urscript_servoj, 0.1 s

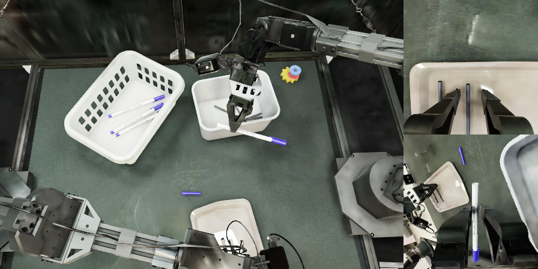R joints -40 11 12 34 78 -29, 138 -117 156, -52 27 -81, 77 -28 -58, 8. L joints -16 59 -52 1 85 -26, -152 -77 18, 0 1 -100, 98 18 1, 26. Camera -154 -27 796, 40 -2 -92, -5 -100 1
servoj([-0.6929, 0.1921, 0.2012, 0.6005, 1.3576, -0.5148]) # right
rq_move(216) # right
servoj([-0.2856, 1.0270, -0.9005, 0.0175, 1.4861, -0.4466]) # left
rq_move(125) # left

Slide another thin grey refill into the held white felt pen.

rq_move(255) # right
servoj([-0.2847, 1.0270, -0.8836, 0.0166, 1.4661, -0.4475]) # left
rq_move(124) # left
